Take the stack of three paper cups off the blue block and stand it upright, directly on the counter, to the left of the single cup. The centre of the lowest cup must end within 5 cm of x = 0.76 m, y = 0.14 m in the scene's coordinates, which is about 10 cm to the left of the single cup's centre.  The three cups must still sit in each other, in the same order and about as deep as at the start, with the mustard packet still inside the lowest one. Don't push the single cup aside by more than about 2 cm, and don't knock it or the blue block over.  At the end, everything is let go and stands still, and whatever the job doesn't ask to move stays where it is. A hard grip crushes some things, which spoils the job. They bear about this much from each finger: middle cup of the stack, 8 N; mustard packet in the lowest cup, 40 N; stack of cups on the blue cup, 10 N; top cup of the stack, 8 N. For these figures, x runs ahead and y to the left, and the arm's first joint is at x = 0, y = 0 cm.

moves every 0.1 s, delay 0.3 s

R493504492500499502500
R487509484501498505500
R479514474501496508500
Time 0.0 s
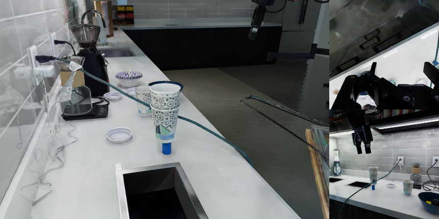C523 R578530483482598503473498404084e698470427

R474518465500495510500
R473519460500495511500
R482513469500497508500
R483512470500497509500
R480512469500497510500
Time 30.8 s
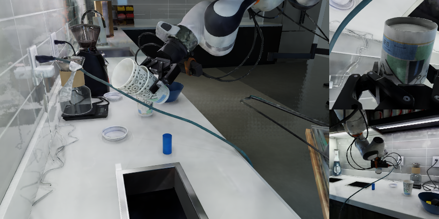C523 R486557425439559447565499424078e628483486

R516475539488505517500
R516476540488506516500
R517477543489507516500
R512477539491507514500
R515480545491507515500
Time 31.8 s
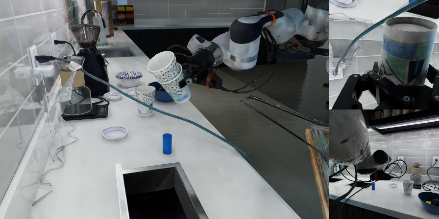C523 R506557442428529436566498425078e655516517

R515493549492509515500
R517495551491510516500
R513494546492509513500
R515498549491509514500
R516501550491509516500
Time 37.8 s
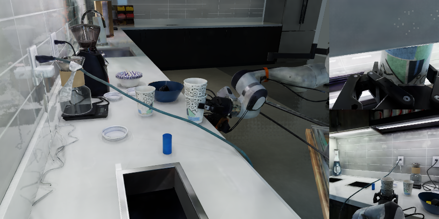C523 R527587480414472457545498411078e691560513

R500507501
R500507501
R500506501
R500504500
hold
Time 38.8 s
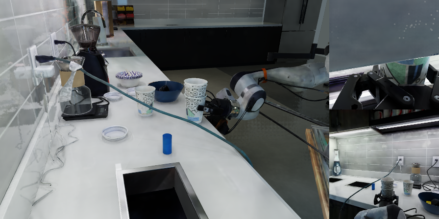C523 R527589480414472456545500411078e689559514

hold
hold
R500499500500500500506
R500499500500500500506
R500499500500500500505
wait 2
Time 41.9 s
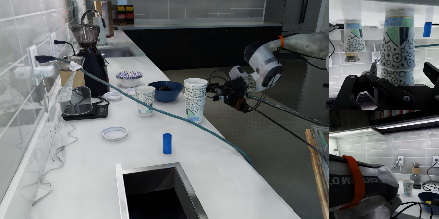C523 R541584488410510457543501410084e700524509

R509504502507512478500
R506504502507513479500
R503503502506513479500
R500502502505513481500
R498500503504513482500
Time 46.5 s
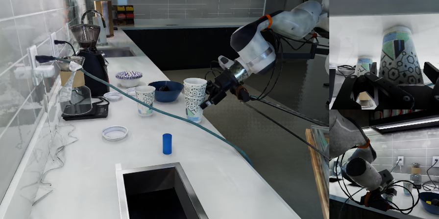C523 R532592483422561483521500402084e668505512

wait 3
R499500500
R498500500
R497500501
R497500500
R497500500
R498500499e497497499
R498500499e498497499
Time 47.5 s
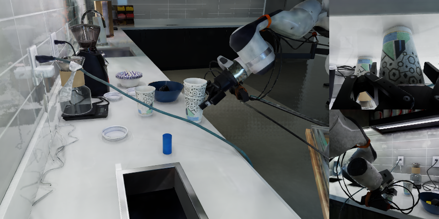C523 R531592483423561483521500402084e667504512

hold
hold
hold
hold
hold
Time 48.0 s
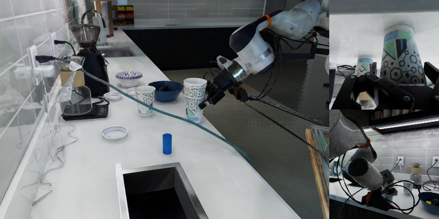C523 R531592484422560483521499402084e667504512

hold
hold
hold
hold
hold
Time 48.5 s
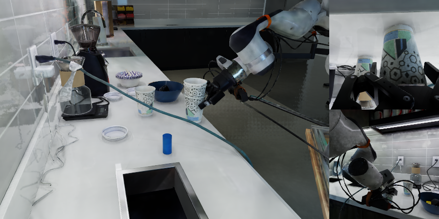C523 R530592483422561483521500402084e667504512

R501500499500500500495
R501500500500500500495
hold
hold
hold
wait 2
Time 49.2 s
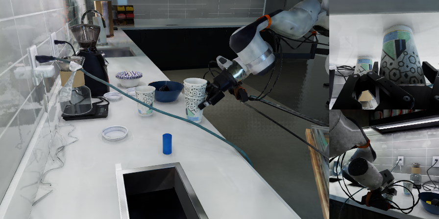C523 R531593483423561483521500402079e667503511

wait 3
R500496500
R500493500
R500487500
R500482500
R501477500
R503476500
R504482500
R504488500
R503494499
R502496499
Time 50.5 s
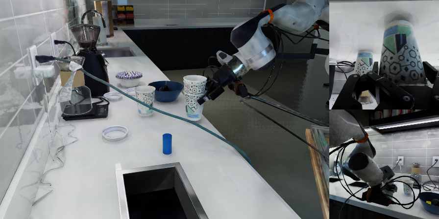C523 R530587483422560483521500402079e668499509

R501496499
R501496499
R500496500
R500497501
R500498501
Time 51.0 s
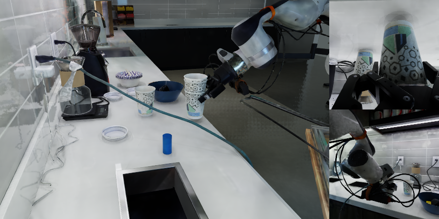C523 R531585483423561483521500402079e668495506

hold
hold
hold
hold
R496499499
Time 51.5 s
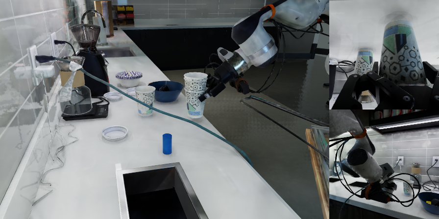C523 R531584483423561483521499402079e669494506

R492497498500501500500
R483494495500503500500
R474491492500505500500
R462489488500508500500
R454487485499511500500
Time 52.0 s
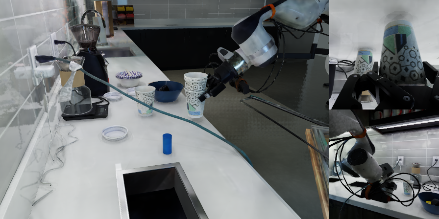C523 R531584483423561483521500402079e667494506

R452489484499513500500e438498495
R453492485498514500500e437494489
R457496490499514500500
R460497494500515500500
R462496497501515500500e443460447
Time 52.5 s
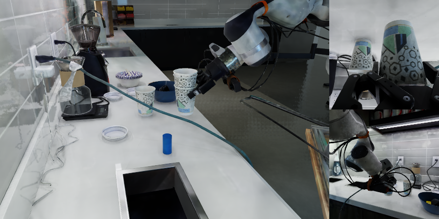C523 R519579477421561489514500401079e655494505

R464496498502516500500
R465494499503516500500
R465491500504516500500
R465490501504516501500
R465490501503515502500
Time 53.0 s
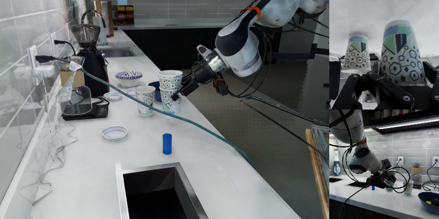C523 R506580472421562498500497400079e636487495

R465494502502516502500
R466499502501515502500
R463506503500515502500
R460513503500514502500
R461522506500511501500
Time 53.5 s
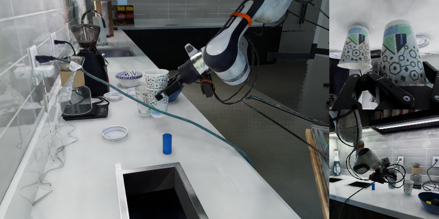C523 R494578471422562512484500401079e620478472

R465530507500508500500
R473535507499505499500
R480540508499503498500
R484542508500502497500e472526496
R490542505501501497500e475523494
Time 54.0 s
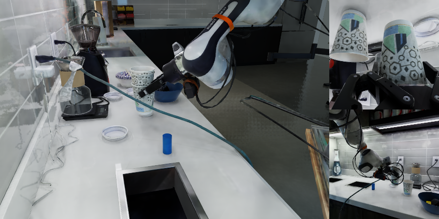C523 R481576472423559523472500404079e609480459

R494540500
R498538495
R500534495
R501534497
R502533498e485514493
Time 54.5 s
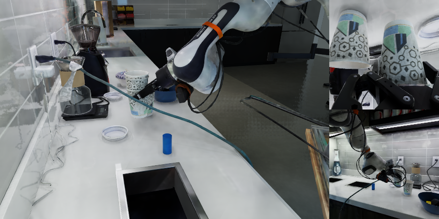C523 R476581475423560524469499405079e604485458

R503534497e484514492
R504536496
R506534493
R506531494
R506528495
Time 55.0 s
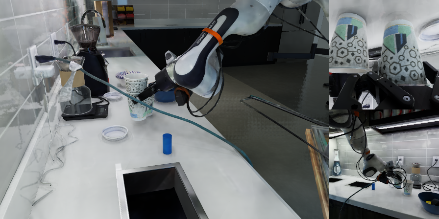C523 R475584475423559524469499405079e603486457

R506527496
R506527495
R506527495
R506525496
R504517497
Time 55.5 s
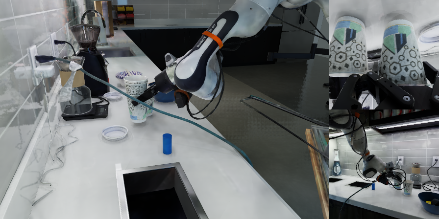C523 R475585475423560524469499405079e602487456

R502508499
R501502501
R500497501
R499496501
R499496501
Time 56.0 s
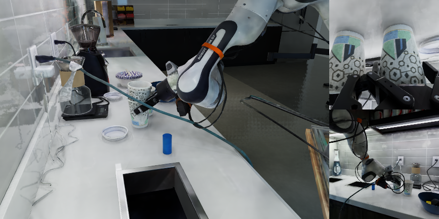C523 R477593473424561524470500405079e599490456

R499496500
R499496500
R499497500
R500498500
hold
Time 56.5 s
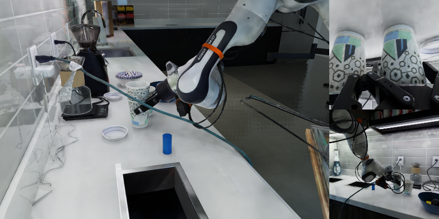C523 R477593474424561525469501405079e599490456

hold
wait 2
R501501500499500499505
R501501500499500499505
hold
hold
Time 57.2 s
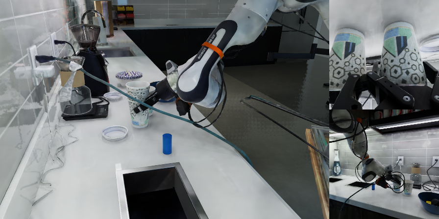C523 R477592474424560525469501405079e599489456

hold
hold
hold
hold
hold
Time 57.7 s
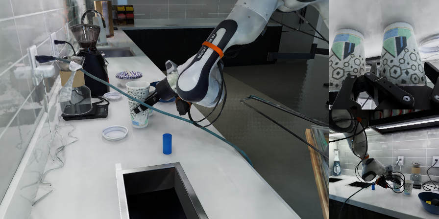C523 R477592474424561524470500405084e599489456

hold
R502500499
R504500498
R511498495
R519496493
R531487489
R541478486500499499500
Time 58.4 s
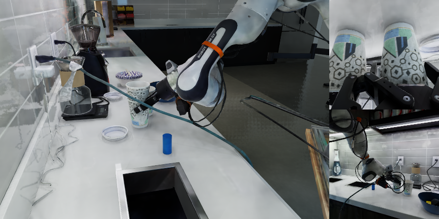C523 R477592474425561524469500405084e600488456

R549466482
R553457480500499498500
R542466484e544461473
R530478488e532473479
R518489493
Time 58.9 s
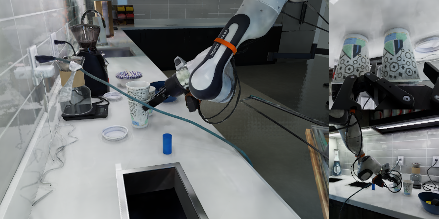C523 R486587471425562524469500405084e606482453

R510498495
R505502497
R502502497
R500501497
R498499497
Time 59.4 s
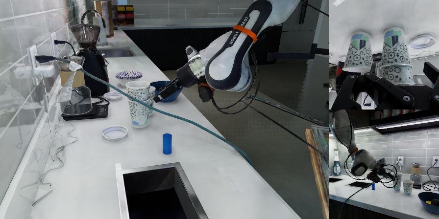C523 R495580469426563524469500405084e616473447

R498498498
R498498499
hold
hold
hold
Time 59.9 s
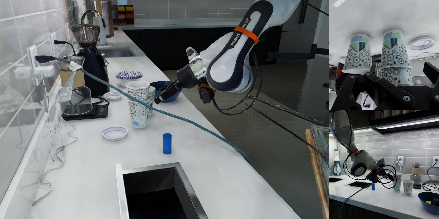C523 R496580468426564524469500405084e616473446

R500492500500498499500
R500486499500495498500
R499470494499490496500
R500458491499485494500
R497447483499483492500
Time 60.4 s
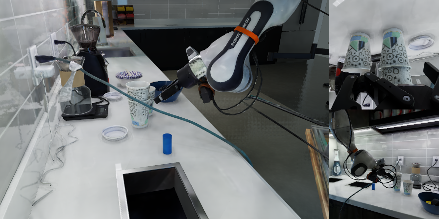C523 R495579467426563523470500405084e617472446

R494443474499482490500
R488451465499485491500
R482462459499489492500
R479475460499493493500
R473489461499496493500
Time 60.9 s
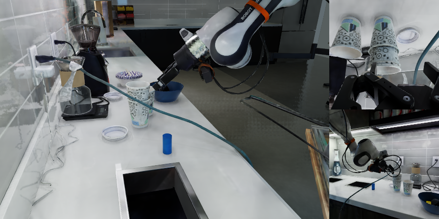C523 R493564462428569509488500401084e629466444

R468496462500498494500
R464499463500499494500
R459506464500502495500
R455512465500504495500
R453516466500506496500
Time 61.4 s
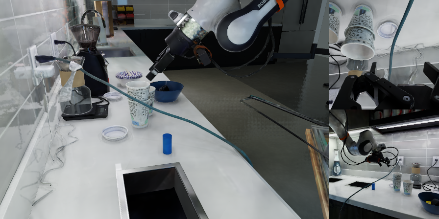C523 R488554447434575502496500400084e633464441

R451522469501509497500
R450527472501511498500
R451529475501512498500
R450534480501514499500
R450537484502516500500
